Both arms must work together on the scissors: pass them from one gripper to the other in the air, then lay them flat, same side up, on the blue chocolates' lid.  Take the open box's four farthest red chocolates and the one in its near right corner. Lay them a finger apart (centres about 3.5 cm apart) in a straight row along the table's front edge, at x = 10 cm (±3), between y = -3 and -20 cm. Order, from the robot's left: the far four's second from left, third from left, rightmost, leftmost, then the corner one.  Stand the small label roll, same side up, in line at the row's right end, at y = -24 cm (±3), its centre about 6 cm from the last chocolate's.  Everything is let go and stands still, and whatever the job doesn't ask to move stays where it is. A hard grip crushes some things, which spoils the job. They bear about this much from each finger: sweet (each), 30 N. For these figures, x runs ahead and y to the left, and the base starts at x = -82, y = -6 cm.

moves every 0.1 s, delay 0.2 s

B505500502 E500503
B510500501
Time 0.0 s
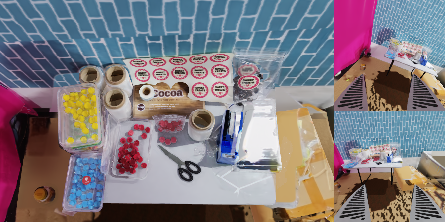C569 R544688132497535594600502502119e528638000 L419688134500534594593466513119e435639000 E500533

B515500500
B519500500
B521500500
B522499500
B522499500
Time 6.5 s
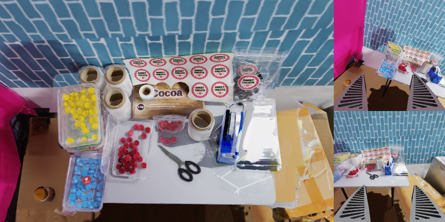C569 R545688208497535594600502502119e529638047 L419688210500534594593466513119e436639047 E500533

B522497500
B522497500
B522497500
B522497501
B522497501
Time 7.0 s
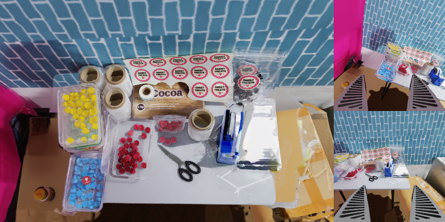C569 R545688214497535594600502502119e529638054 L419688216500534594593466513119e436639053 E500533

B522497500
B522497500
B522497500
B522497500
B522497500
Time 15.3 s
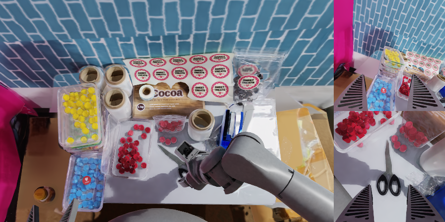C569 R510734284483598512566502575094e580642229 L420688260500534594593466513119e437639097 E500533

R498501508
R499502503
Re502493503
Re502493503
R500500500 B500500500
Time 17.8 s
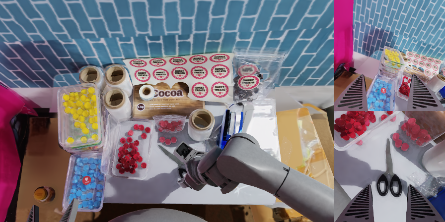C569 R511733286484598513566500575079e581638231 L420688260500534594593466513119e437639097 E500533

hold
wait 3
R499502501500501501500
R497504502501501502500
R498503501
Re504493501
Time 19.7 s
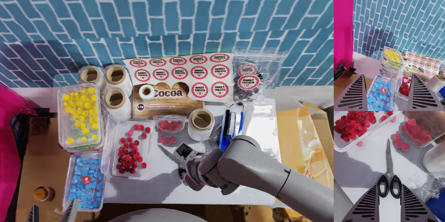C569 R510734286483597514566501575058e582637231 L420688259500534594593466513119e437639097 E500533

R500501500500500500495
R500501500500500500505
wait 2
R500485500
R500469500
R501460502
R501459504e506468509
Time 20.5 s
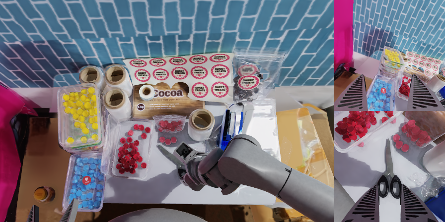C569 R509729285482598513567502575058e583635231 L420688260500534594593466513119e437639097 E500533

R501475504e505476506
R500485509
R499495503
R499498500
hold
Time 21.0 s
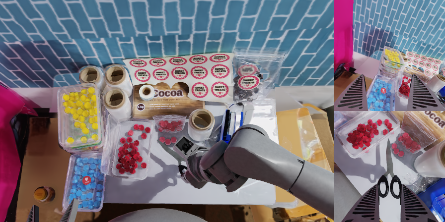C569 R510719286483598514566501575058e584627234 L420688260500534594593466513119e436639097 E500533

hold
R493495498500495500500 L507500502499508503460
R487491496500490500500 L513501504498515506460
R483490495500487500500 L518499507498518507460e446518508
R483491494500486500500e493483511 L520498508498519507473e440518513
R484491494500486500500e494478511 L521499507497520508483
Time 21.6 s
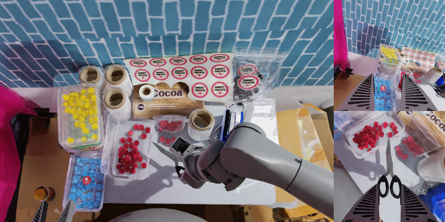C569 R506716285481597512558501581058e582625236 L423689260512538592596472499064e426644099 E500533

R482484500502487500500 L521498507497520508500
R482486499501487500500 L520498507498520507500
R485491494500487499500 L519498507498519507500
R485491493500487499500e493476509 L517500506498519508500
R485491493500487500500e493471509 L518500506498519508500e446503542
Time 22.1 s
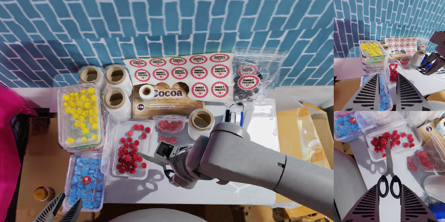C569 R498712283479597508537501593058e578618240 L431690263536546581593485468046e400652111 E500533

R481483502502487501500 L517501506497519508500
R482485500501487500500 L516501506497519508500
R483489496500487500500 L515500507498519508500
R483490496500487500500e490476506 L514500506498519509500
R483490496501487500500e489475506 L515501505497519509500
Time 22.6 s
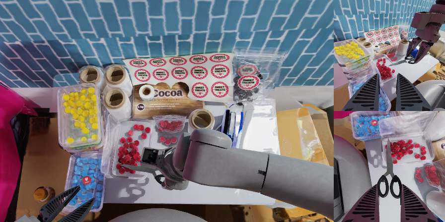C569 R491707280478598502515501599058e574608244 L440690266553555564579494439046e376651133 E500533

R482486501502487500500 L515501505497519508500e464468555
R483487498501487500500 L513501506497519508500e469463555
R484489497500487500500 L514500506498519509500
R490494499500492500500 L507497506500511505500
R491495499501493500500 L506495507500510504500
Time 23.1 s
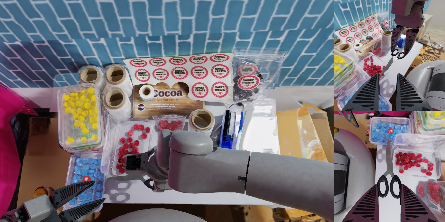C569 R483702277478597497492501600058e569600246 L448692268562567540555498417046e361639158 E500533

R492495498501492500500 L510499503499512505500
R491494498500492500500 L507496507500511505500
R495497499500496500500 L504496505500507503500
R495497500500497500500 L503495505501506502500
R495497499500496499500 L506498502500506502500
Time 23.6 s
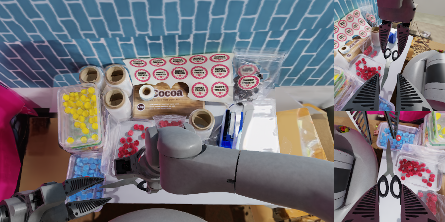C569 R479700276478597495481501598058e566597247 L451692270563572529541500409046e357627174 E500533

R495497500501495499500 L506498502499506502500
R496498500501495500500 L505496504500506502500
R496498499500496500500 L504495505501506502500e502501518
R496498499500496500500 L505495504500507502500e503506519
R498499500 L504495505500503501500
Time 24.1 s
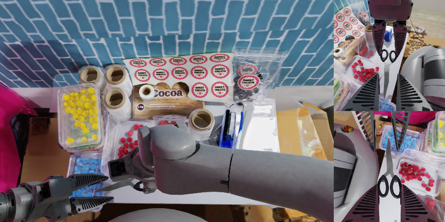C569 R476698275478597493474501597058e565595248 L453693269563575520531500405046e356622182 E500533

L500493508
L499498503
hold
hold
hold
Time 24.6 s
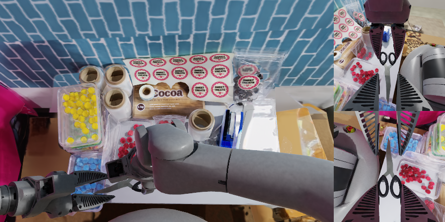C569 R476698275478597493472501596058e564595248 L454692271562576518528500404046e357624186 E500533

hold
L505508502
L510514503501501500500
L511511504
L508504503
L506503503e503512505
L506506502e504513506
L509506499
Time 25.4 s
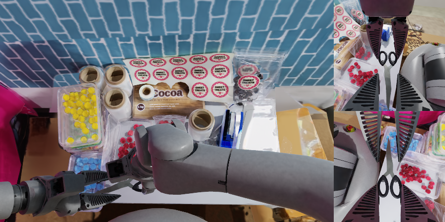C569 R476698275479597493472501596058e564595248 L457697273562576519528501404046e358627188 E500533

L506504500
L504503502
L504505501
L504505501
L504504501
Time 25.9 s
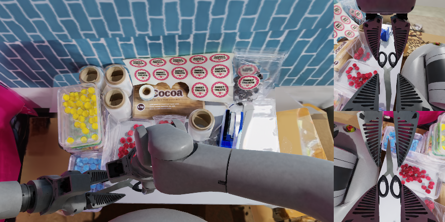C569 R476698275479597493472501596058e564595248 L460700272563576518527501404046e359631190 E500533

L502502501
hold
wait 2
L500501501500501501493
L500501501500501501493
L499498501500500500486
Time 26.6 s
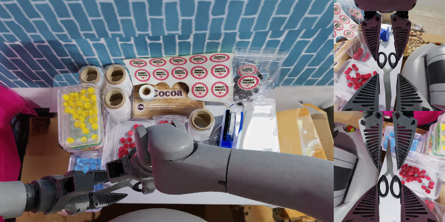C569 R476698275479597493472501596058e564595248 L462701273562576518527501404043e360632190 E500533

L499500499499500500486
L500501498499500500486
L500501500500500500486
L500501500500500500493
L500500500500500500493
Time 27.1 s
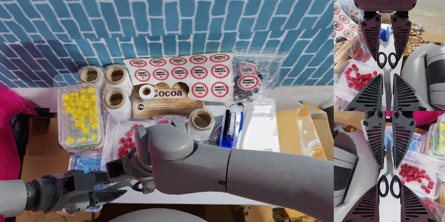C569 R476698275478597493472500596058e564595248 L461701273562576518527501404027e360631191 E500533

L500500500500500500493
hold
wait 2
R500500500500500500523
R500500500500500500523
R500500500500500500514
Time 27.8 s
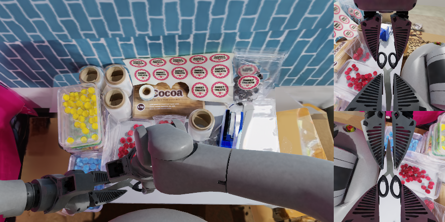C569 R476698275479597493472500596066e564595248 L461701273562576518527501404027e360631191 E500533

hold
hold
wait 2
R500487504500502500500 L490499499500494500490
R500475508500504501500 L479499499500487500490
R501481520502511504500 L474505493498485500490
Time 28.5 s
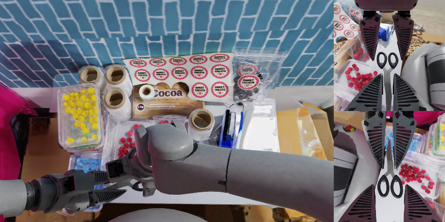C569 R476697275479597493473501596079e565595247 L460699274562576521530502405027e360632188 E500533

R503495528503517506500 L475508490497486500490
R505504532503519507500 L477506490498486499490
R506507531502519507500 L478504491498485499490
R507508531502519506500 L478505490498485499490
R506508530502519506500e510529497 L477503493499485499490e504512472
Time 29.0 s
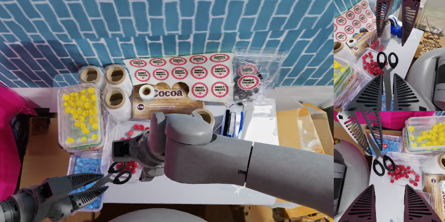C569 R476692288468595505499494600079e569598246 L445699273553576537555502417027e359636173 E500533

R506508530502519507500e509530496 L477503494499485499490e505510474
R508512528501519506500 L476503494499485499490
R508511529501519506500 L476501495499485499490
R507510530501519507500 L477500496499485499490
R507510530502519507500 L477502497499485500490e498489481
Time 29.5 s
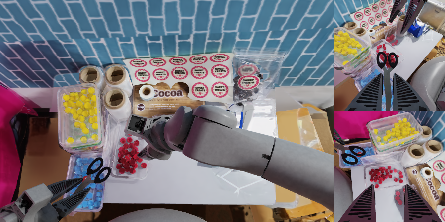C569 R477694305461590521532491594079e573610244 L432699272542576550576501435027e361642161 E500533

R505509530502519507500 L478505497499485500490
R505509530502519507500 L481508499500485500490
R505509531502519507500 L485509500500484500490e506508487
R505508530502519507500 L495519500500485500490e505508492
R505508530502519507500 L503527503501485499490
